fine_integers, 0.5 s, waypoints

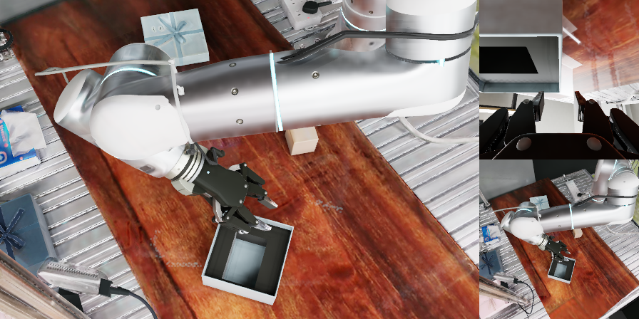R 411 290 100, -56 55 -62, -70 -72 -1, 40. Camera 630 549 998, -23 -39 -89, -89 46 2
41141,28995,9990,-23749,9634,11443,3977

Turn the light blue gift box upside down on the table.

42283,27584,9963,-22551,9114,13085,3959
